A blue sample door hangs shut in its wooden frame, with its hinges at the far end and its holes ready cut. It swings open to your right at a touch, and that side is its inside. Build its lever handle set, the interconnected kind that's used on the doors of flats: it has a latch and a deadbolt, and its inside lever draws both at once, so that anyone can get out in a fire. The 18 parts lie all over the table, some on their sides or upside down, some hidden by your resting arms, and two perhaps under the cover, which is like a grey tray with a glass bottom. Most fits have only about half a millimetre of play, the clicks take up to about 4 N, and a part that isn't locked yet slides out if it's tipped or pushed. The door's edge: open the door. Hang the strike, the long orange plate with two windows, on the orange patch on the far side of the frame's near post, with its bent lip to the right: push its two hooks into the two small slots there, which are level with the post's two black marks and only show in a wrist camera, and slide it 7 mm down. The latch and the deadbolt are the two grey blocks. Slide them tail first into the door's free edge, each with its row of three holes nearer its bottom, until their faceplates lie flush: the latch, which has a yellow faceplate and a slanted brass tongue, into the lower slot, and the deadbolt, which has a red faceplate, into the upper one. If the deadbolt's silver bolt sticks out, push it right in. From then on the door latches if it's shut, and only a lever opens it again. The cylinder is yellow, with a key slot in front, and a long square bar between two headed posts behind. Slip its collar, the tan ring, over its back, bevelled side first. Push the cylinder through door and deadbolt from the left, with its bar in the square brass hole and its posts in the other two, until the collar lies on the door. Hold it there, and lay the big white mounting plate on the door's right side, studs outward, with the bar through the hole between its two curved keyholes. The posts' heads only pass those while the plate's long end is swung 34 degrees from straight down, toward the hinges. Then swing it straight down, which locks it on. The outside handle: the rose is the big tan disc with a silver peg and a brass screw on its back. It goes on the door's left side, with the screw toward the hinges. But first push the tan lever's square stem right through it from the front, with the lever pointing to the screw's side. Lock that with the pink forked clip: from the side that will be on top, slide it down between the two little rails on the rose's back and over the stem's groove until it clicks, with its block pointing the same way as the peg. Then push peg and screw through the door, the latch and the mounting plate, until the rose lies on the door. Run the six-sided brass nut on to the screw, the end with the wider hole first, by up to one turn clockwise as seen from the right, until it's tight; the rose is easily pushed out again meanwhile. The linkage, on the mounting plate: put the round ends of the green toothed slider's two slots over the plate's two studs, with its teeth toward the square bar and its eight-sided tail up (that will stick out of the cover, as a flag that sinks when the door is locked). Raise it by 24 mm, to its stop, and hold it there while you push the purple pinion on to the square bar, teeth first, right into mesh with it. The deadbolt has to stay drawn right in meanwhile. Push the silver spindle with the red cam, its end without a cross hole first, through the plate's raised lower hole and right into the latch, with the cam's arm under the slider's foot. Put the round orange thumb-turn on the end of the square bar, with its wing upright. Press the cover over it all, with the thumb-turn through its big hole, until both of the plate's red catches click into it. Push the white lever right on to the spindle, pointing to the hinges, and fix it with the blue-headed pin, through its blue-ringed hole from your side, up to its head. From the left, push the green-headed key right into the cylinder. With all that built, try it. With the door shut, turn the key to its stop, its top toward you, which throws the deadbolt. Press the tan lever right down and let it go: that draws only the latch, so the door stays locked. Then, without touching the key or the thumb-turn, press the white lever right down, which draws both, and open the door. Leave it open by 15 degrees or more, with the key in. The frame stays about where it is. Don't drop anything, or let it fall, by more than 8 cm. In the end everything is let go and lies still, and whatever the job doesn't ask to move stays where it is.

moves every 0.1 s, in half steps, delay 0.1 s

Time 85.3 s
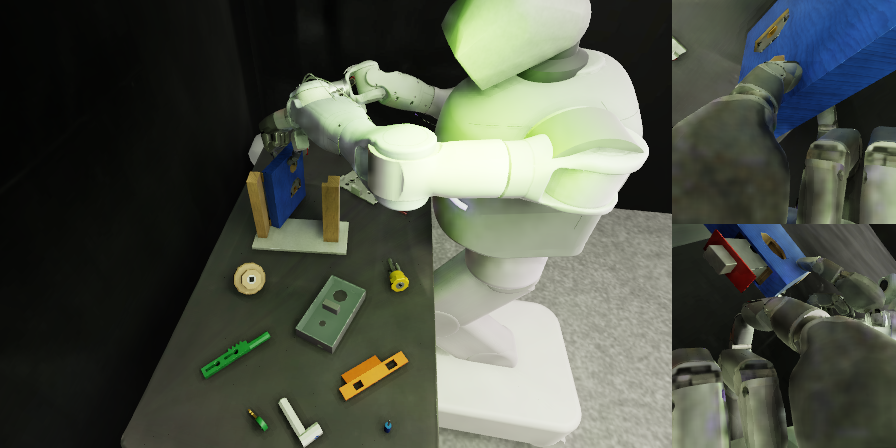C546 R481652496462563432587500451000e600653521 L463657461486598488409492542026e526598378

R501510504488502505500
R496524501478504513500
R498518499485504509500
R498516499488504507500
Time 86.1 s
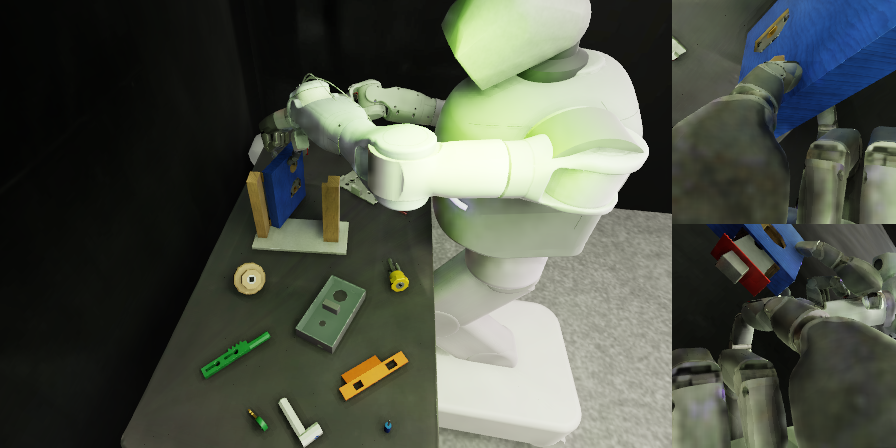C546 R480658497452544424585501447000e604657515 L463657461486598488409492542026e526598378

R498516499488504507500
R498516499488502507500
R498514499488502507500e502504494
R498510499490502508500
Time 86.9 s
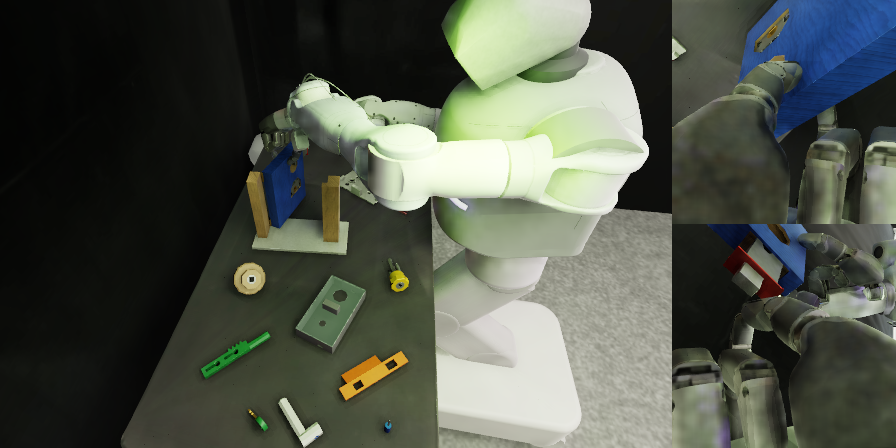C546 R480663497446529421583500444000e605659511 L463657461486598488409492542026e526598378

R498508499493502504500
R498508499493500504500
R498506499493500504500
hold
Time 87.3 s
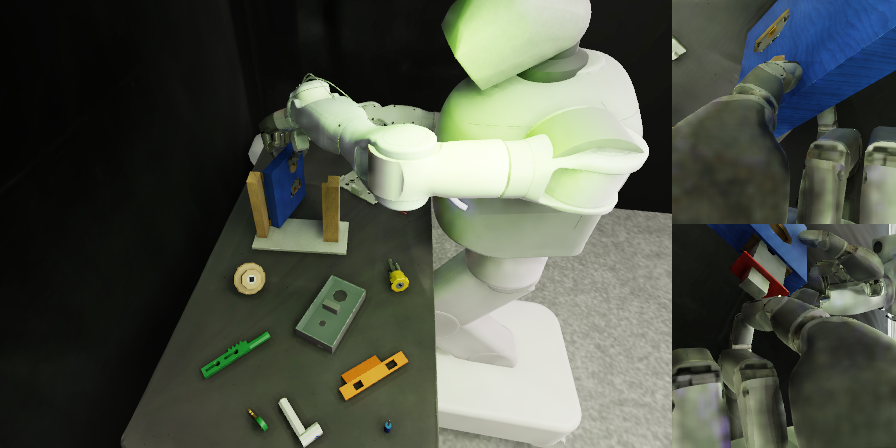C546 R479665497444523420582500443000e604660509 L463657461486598488409492542026e526598378

R499502496
R498502493498502501500
R496502493
R496502493
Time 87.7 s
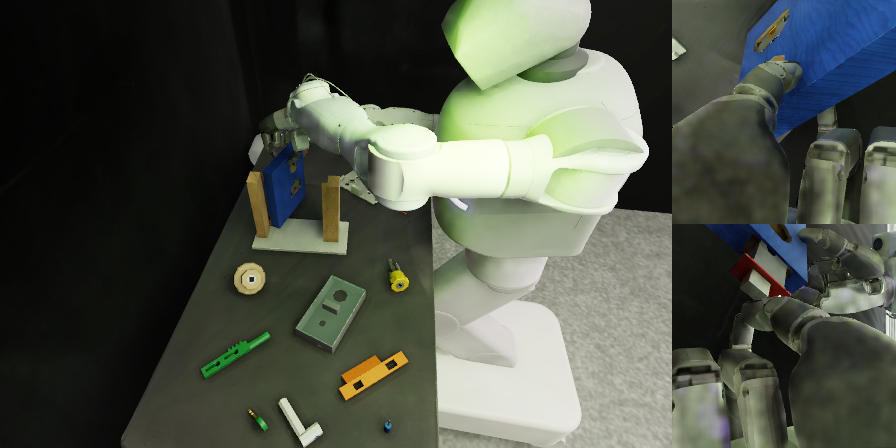C546 R479665496444521420582499442000e604660508 L463657461486598488409492542026e526598378

R496500493499500502500
R498502493
R498502493
R497500497
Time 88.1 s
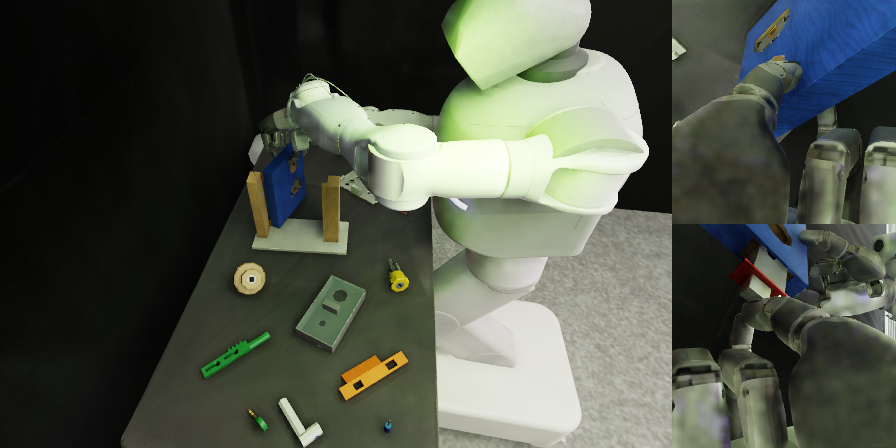C546 R478665495443520420581500442000e603661507 L463657461486598488409492542026e526598378

hold
hold
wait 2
R497500489
R491500479
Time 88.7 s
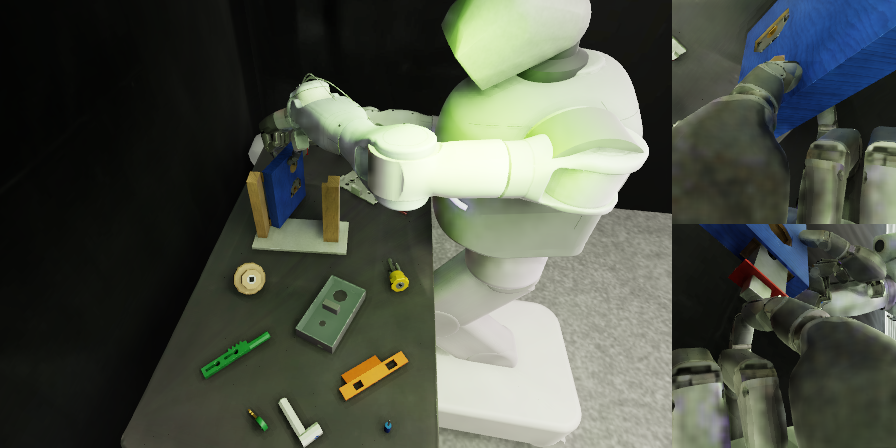C546 R478665495443520420581500442000e603661507 L463657461486598488409492542026e526598378

R488500474
R488500474
R492500483
R492500483
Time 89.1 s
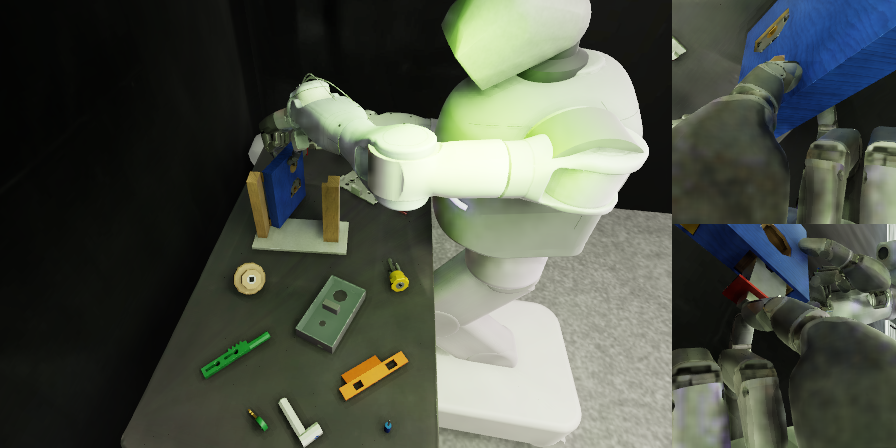C546 R476665489443520420582500442000e601662505 L463657461486598488409492542026e526598378

R489500479
R492500483
R493500486
R492500481
